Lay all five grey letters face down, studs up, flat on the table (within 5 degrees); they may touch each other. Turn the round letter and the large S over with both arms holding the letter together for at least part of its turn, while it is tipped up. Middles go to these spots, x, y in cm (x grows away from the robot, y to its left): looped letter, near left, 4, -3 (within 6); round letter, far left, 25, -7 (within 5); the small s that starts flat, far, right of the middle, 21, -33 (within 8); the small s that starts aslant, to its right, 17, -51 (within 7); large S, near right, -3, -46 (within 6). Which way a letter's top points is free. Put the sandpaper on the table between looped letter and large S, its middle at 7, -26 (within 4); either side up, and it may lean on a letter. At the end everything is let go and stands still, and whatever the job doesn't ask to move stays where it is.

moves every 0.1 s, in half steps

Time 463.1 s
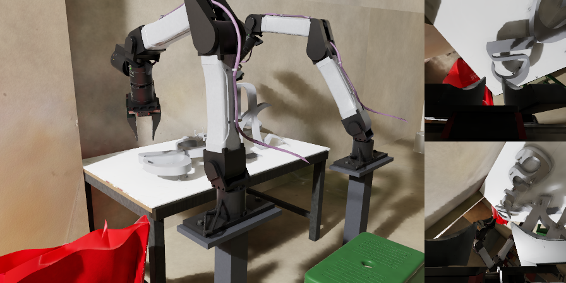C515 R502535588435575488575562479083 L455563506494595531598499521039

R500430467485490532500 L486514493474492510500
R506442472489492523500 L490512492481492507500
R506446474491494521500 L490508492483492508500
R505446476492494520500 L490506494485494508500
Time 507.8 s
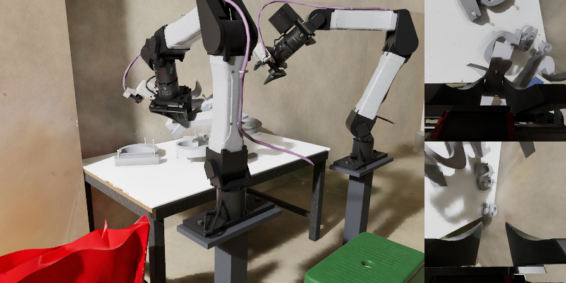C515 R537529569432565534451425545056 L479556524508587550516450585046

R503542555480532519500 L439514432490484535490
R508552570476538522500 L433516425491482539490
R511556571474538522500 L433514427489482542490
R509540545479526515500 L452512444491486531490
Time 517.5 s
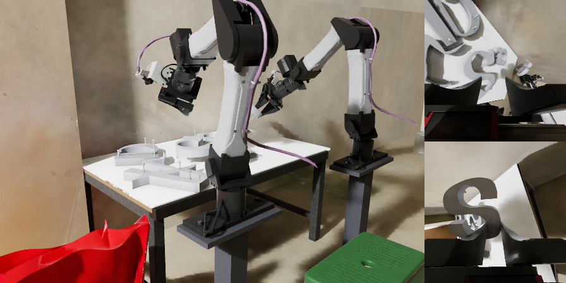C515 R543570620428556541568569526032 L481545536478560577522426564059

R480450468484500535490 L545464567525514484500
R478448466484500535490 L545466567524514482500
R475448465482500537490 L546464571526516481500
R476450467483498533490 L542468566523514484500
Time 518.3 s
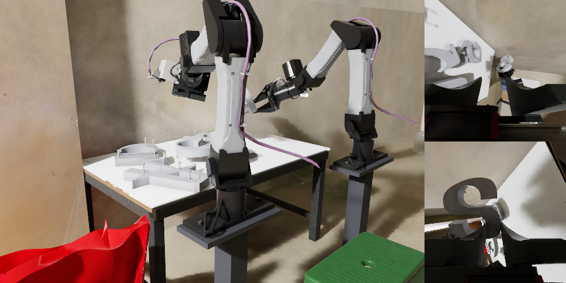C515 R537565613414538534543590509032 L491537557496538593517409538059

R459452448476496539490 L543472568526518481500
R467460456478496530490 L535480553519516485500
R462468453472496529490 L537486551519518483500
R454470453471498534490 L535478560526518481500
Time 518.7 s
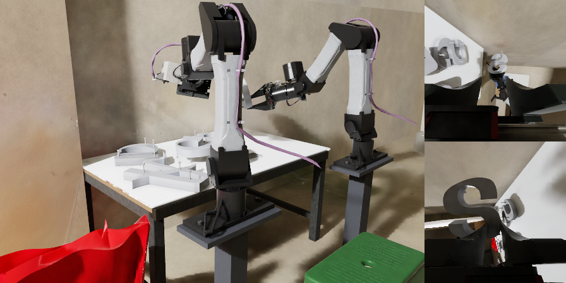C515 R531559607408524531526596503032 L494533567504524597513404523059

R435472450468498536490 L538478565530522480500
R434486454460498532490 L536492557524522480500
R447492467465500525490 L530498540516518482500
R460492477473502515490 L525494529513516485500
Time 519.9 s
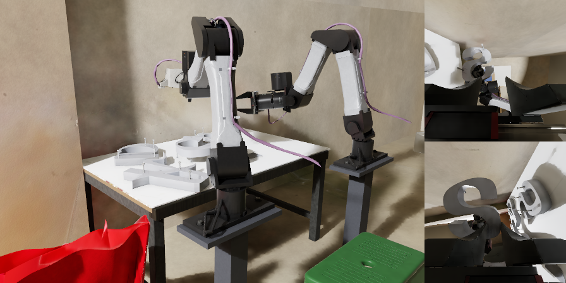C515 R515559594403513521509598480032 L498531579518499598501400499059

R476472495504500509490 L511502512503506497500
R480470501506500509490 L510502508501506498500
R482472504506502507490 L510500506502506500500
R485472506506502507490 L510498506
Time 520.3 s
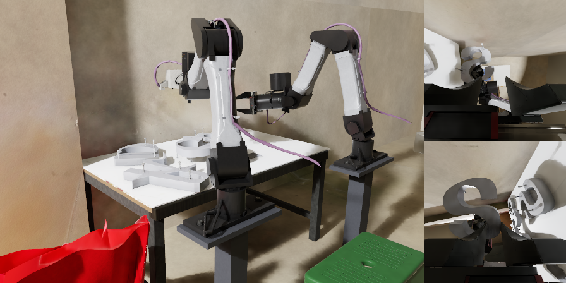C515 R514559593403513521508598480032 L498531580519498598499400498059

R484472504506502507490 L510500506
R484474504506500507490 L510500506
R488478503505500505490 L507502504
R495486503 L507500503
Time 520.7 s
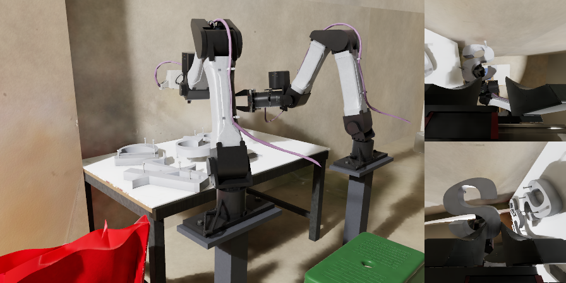C515 R513556593403510521506598481032 L499531580520498598499400498059

R498494500 L504498501
R500496500
R500496500
R500496500
R500496500
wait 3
R489498478506498501490
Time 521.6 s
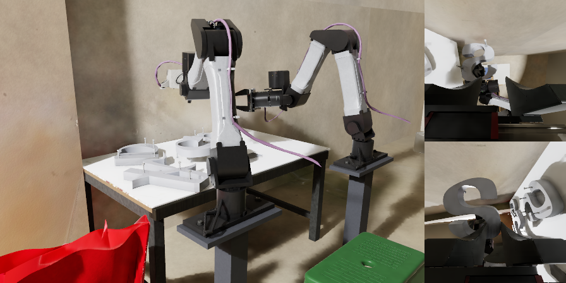C515 R512556593403510521506598482032 L499531581521497598499400498059

R476498460510494500490
R479500464508494498490
R484502467506494499490
R489500472506496499490
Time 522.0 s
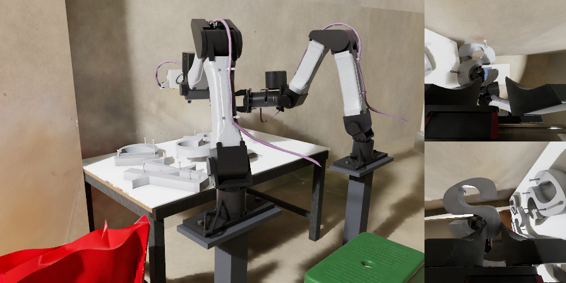C515 R509555587402509517506599484032 L499531581521497598499400498059

R488502468504494499490
R493500477504496499490
R496502482504496499490
R496500484
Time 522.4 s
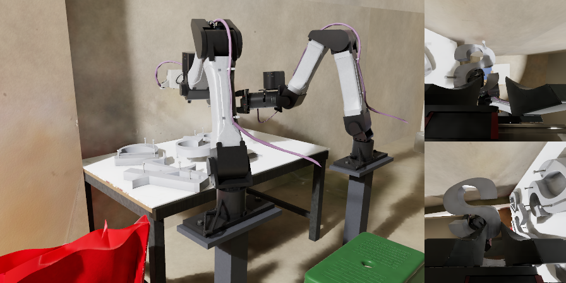C515 R507555583401509514507599485032 L499531581521497598499400498059

R495500481504496499490
R495500481
R499500486504496499490
R499500486
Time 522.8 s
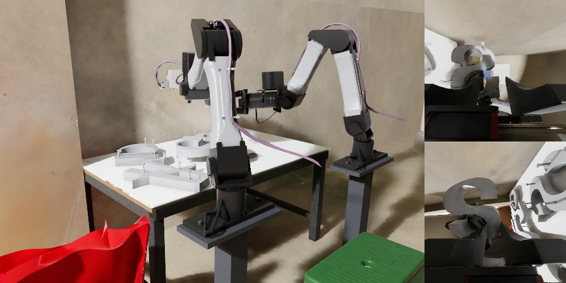C515 R506555580401509512507599486032 L499531581521497598499400498059

R499500486502496500490
R498500484
R500500490
R501500494
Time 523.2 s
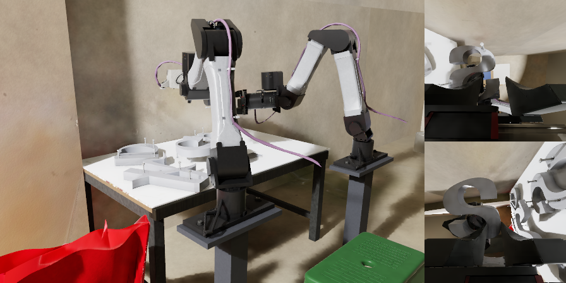C515 R505555579401509511507599486032 L499531581521497598499400498059

R503500495
R503500497
L500500500500500500460
R503500497 L500500500500500500460
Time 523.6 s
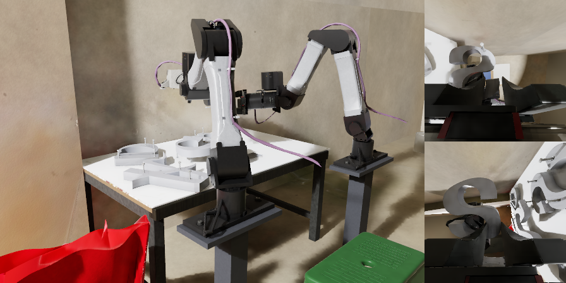C515 R505555579401509510507599486032 L499531581521497598500400497037

L500500500500500500460
R501504498 L500500500500500498468
R501504498 L500500498500500498468
R501502498 L500500498500500498468
R501502498
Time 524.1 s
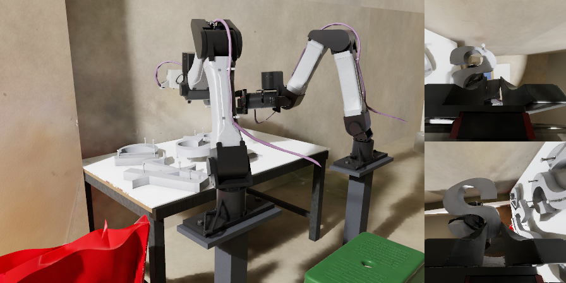C515 R505555579401509510507599486032 L499531581521497598500400497033

R501502498
R501502498
R501502498
R501502498
R501504498
R501504498
R501504498
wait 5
R500504498502498500528
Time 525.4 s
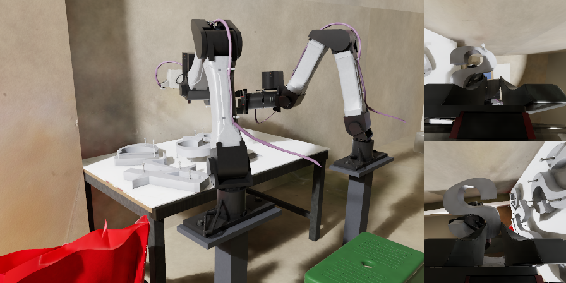C515 R505555578401509511507599486033 L500531581521497598499400497033

R500504500501498498528
R500502500500500498524
hold
R501498504492502500500
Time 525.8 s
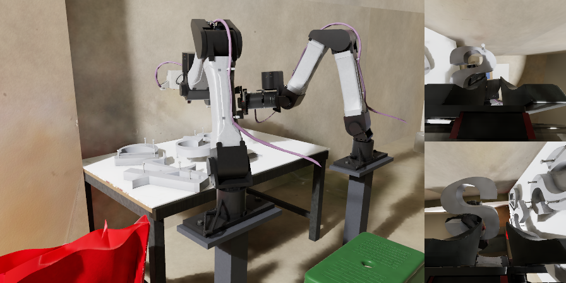C515 R505556578401509511508599490059 L500531581522497598497400498033

R501498504492500500500
R501498504492500500500
R511498530494508501500
R522496557496516501500
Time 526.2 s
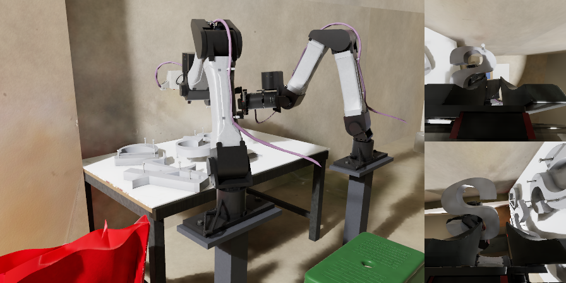C515 R506556579401510511508599488059 L500531581521497598498400498033

R531498577498520500500
R539498587498524500500
R541498585500522500500
R544498582489516496500 L510506508501504512490
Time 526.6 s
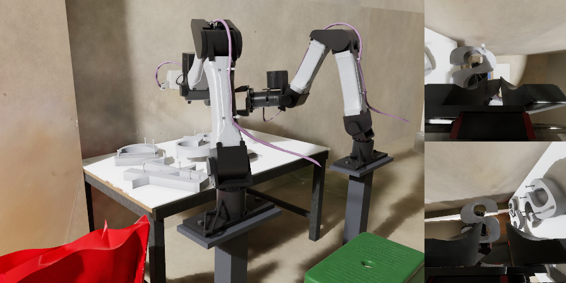C515 R512557593403511523508599485059 L500531581521498598499400498033

R548498579479510491500 L519514518502508524490
R538488565480504494500 L522516522501508529490
R537468561483500498500 L532516531502512534490
R541464560479496499500 L537510536503516540490
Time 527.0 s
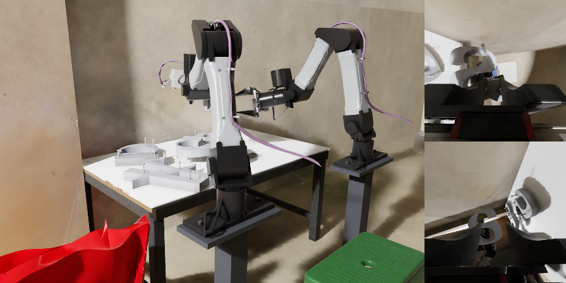C515 R520561603406524525516594468059 L502535583524502597513401499033

R537466551484496500500 L534504531504516536490
R541466550484496500500 L536502532505518538490
R548470548481496496500 L539502536505518540490
R541468542487496499500 L535500533506516534490
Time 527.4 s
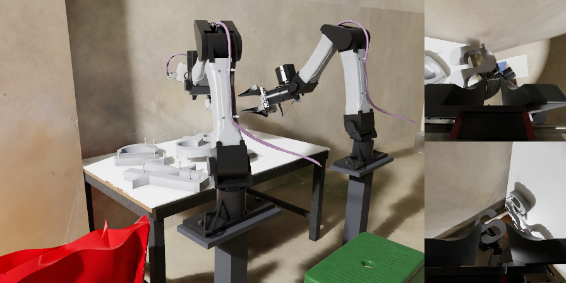C515 R529561611409534522521585452059 L507536587529508595530405498033

R543464543492496500500 L539502534507518537490
R547468544489494498500 L542502539506518542490
R557470550487494497500 L548502546506520550490
R558470552489496496500 L552500547508522552490
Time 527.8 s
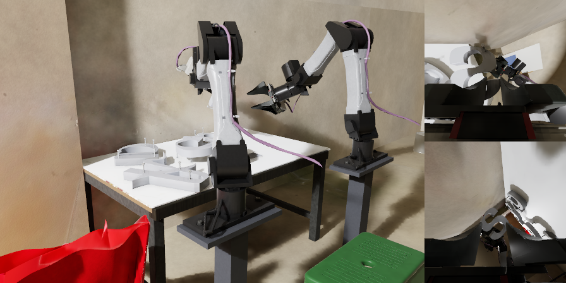C515 R538560617411543517524575439059 L514538593535516592548413497033

R552476545491494496500 L550498548511524553490
R549486544493492496500 L546502547511522553490
R545494543493492497500 L544508547509522555490
R545502543493494497500 L544510545509522555490
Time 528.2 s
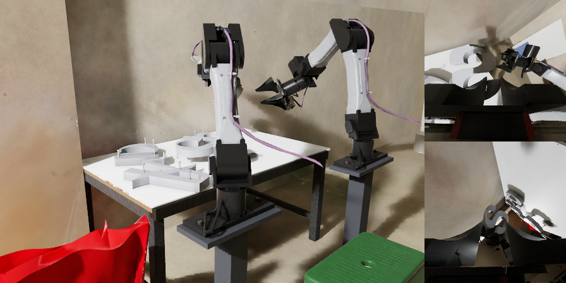C515 R547557622413549511528566430059 L522540599540526588568428490033

R542502539493494497500 L542512546511522555490
R540502540495494497500 L535516545513520554490
R536500539498494499500 L531524544513518554490
R534502539498494499500 L529530543511516555490
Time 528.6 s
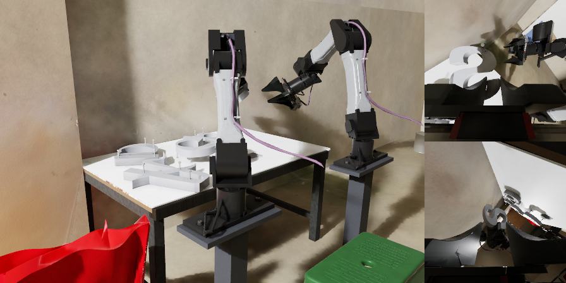C515 R554557626416553506531557424059 L529543604542535584583448480033

R533504537496496499500 L524540540509516553490
R532506538498496499500 L521546538509516553490
R531506536498496499500 L516556533509516555490
R529506536498496499500 L513564530511516555490
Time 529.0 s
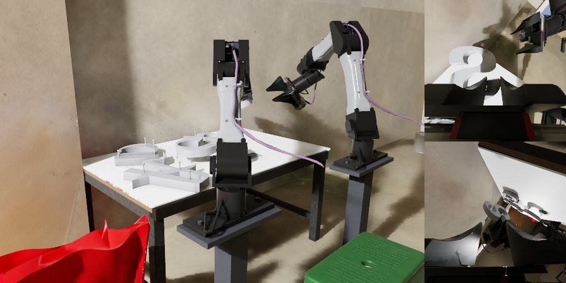C515 R559557629417556501533550420059 L534552608540545580591471471033

R527506535498498499500 L510574524509516553490
R522508532498498500500 L505576519508516550490
R517510527 L502562516505512540490
R514510523502498500500 L496550511503508528490
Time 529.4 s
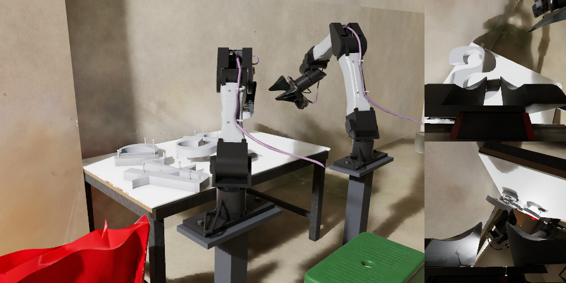C515 R562556632418557499534547419059 L536564610536552578593492463033

R513510520 L496540509500506518490
R511510520500498500500 L498536509501504512490
R511512520 L502536508498502509490
R511514520 L503536505497502507490
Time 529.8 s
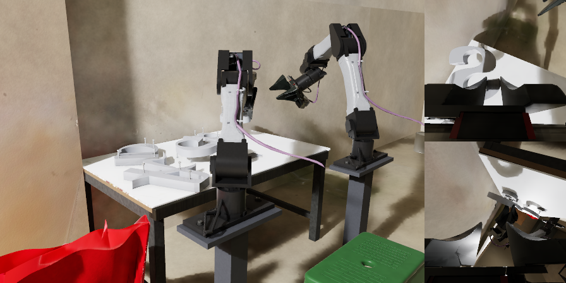C515 R563556633418558498534547419059 L535569610534554577592497461033

R511514520 L505534505497502507490
R510514518 L505532505497502505490
R509514519 L505532505
R509514519500500500500 L505534505497502505490
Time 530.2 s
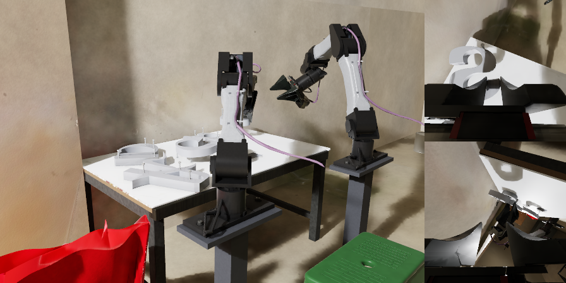C515 R563556633418558498535547419059 L535571610533556576592499461033

R508514517 L505532505
R508514517 L507526504
R508514517 L507520504
R508514517 L507516504
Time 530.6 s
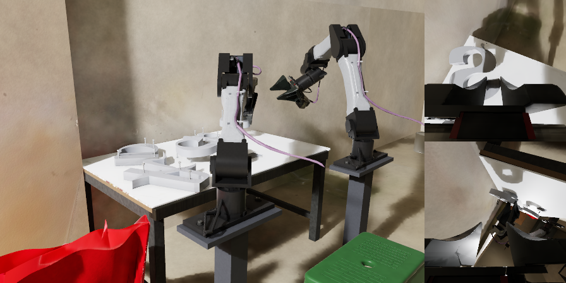C515 R564557634418558498535546418059 L535573610533556576592500460033

R507512513 L505516505
R503506505 L505516505
L505514505
L503502505
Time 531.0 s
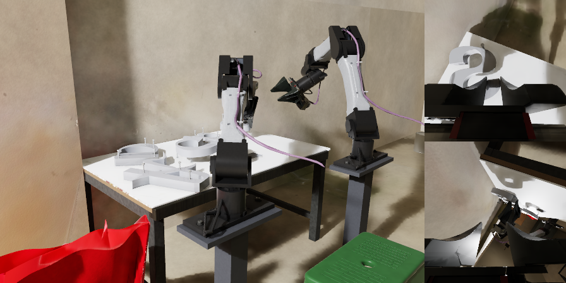C515 R564558635418558498535546418059 L536577609533558574592499460033

L501488506
L499482506
L499486504
L500492502
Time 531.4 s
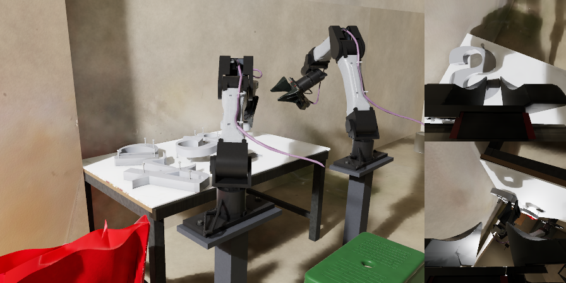C515 R564558635418558498535547419059 L536576610533557575592500460033

L500494500
L500494500
L500496500
hold
hold
L500496500
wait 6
L500514498498500500490
L499530496494500499490
L499542496492500500490
L499554494490500500490
L498562492488500501490
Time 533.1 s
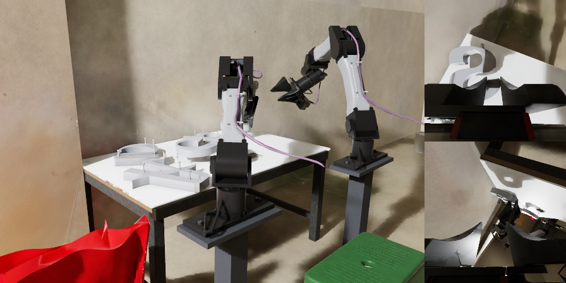C515 R564558635418558498535547419059 L536577610533558575592500460033

L500566492488500501490
L498558492490500500490
L498550492490500500490
L498540492492500500490
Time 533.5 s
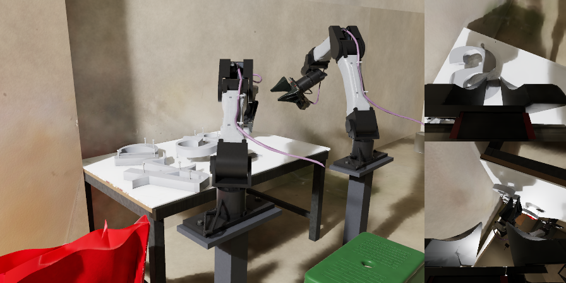C515 R564558635418558498535547419059 L536581610533559574592499460033

L499538494492500500490
L499536494492500500490
L501536494492500500490
L500536492492500500527
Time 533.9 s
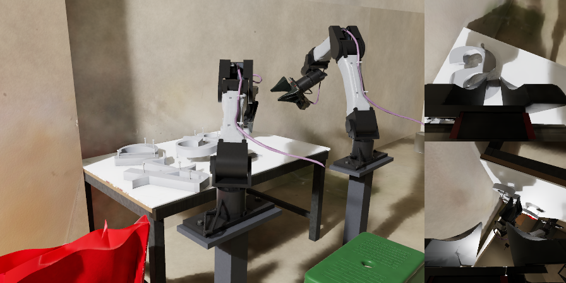C515 R564558635418558498535547419059 L536581610533559574592499460034

L498534492492500500527
L498532492494500499523
L499528494
L501520494
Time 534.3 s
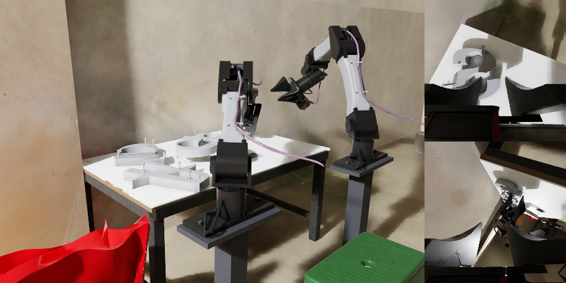C515 R564558635418558498535547419059 L536584610532561573592499460058

L499516494
L499510496
L500480498502500500500
L500450502508500498500
L499420502508500500500
L499392502509500504500
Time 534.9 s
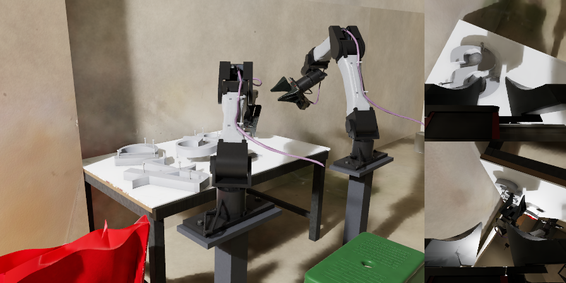C515 R564558635418558498535547419059 L536585608532563570592497460058

L489370488502502510500
L478356478500504516500
L468368462498504519500
L459382456503504520500
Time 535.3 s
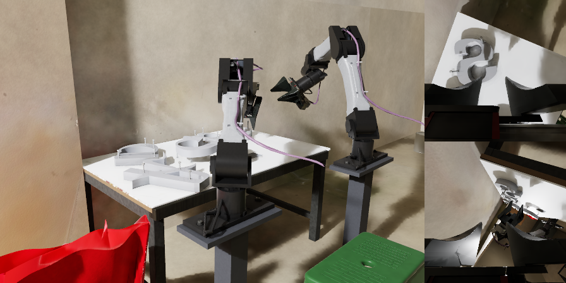C515 R564558635418558498535547419059 L534576602529574561591498458058

L454392445500504518500
L450392436500504516500
L443398433500502516500
L440410430500502516500
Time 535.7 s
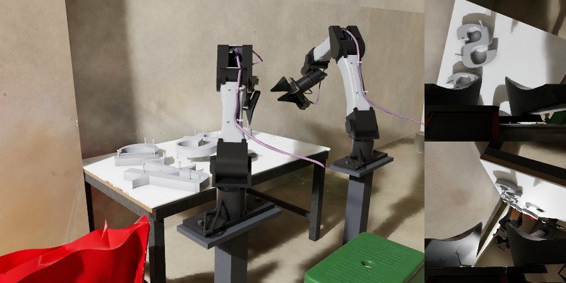C515 R564558635418558498535547419059 L529569591525580554589502455058

L441422426498502517500
L443428423495502515500
L442430421495502515500
L442432421497502515500
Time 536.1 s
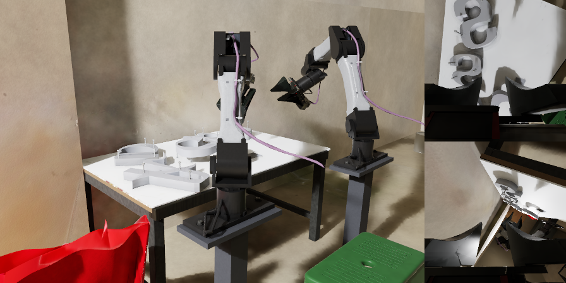C515 R564558635418558498535547419059 L522565578521586546589504454058

L442436421497502515500
L444438419495502515500
L458444444501502512500
L458450444499502513500
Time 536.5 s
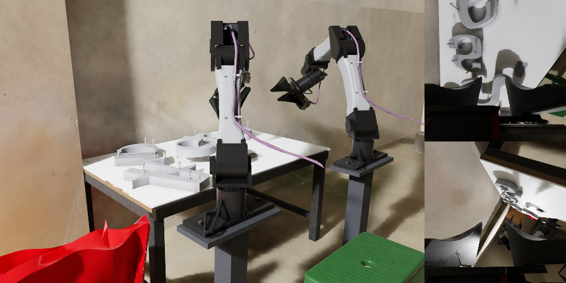C515 R564558635418558498535547419059 L515562568516590540588505452058

L455456433495502515500
L448458418492502516500
L456454445499502515500
L456460445496502517500
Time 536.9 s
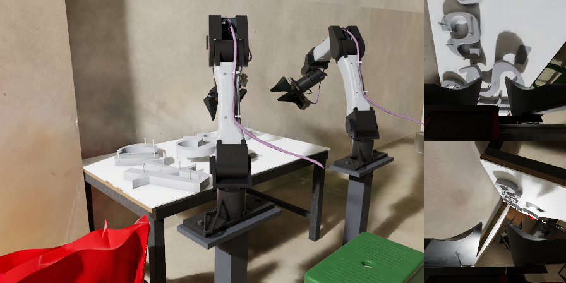C515 R564558635418558498535547419059 L510562558511594532587507450058

L459472440490504519500
L458480434486504520500
L463474455493502516500
L473480472497500513500
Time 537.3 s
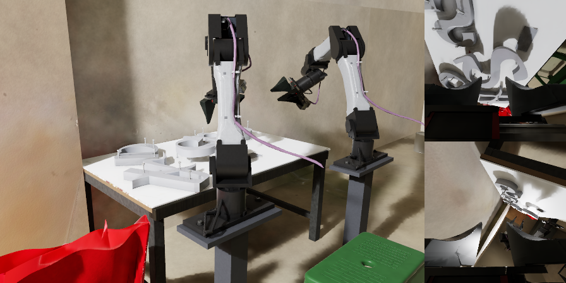C515 R564558635418558498535547419059 L506564550505598521585507447058

L479488482498500509500
L484496485496500507500
L486502485493500506500
L487508489493500506500
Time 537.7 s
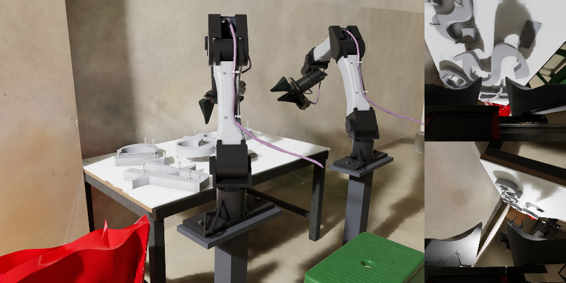C515 R564558635418558498535547419059 L505564549502598519584508447058

L489514490493500506500
L490516492493500504500
L492516492493500504500
L492514492493500504500
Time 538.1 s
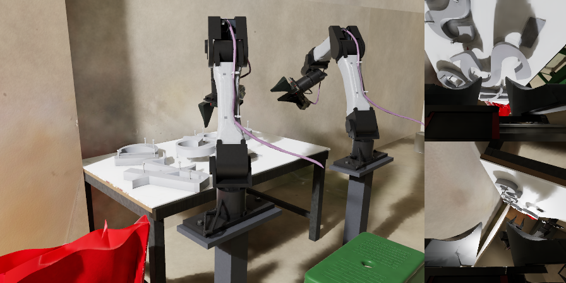C515 R564558635418558498535547419059 L505567549501599516584507447058

L492508492495500503500
L492502494
L495496495
L495496495
L495496495
L495496495
